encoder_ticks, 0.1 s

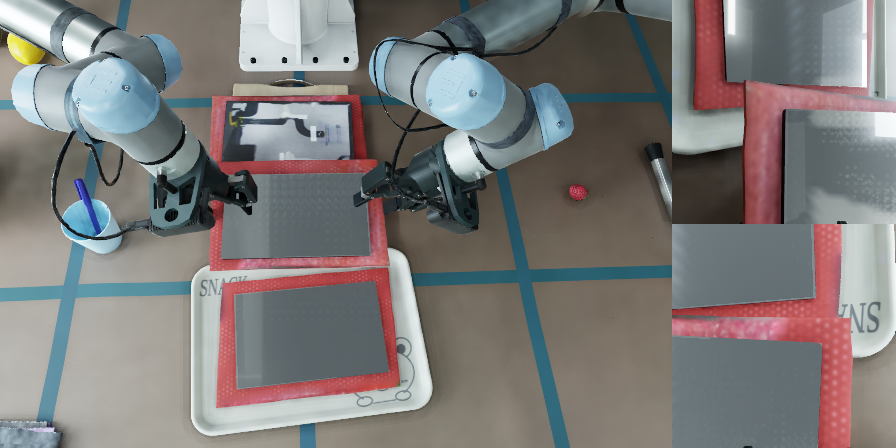R joints 40 -56 89 -72 122 66, 499 -122 86, 0 25 -97, 0 -97 -25, 66. L joints -42 -138 -80 43 -230 93, 500 113 98, 0 -64 -77, 0 -77 64, 61. Camera 850 2 799, -41 7 -91, 6 100 5
2500,1414,3059,1234,3440,2796,66,1575,480,1140,2539,-565,3106,61

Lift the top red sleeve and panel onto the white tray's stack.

2505,1421,3053,1239,3444,2792,65,1571,478,1144,2531,-561,3103,60
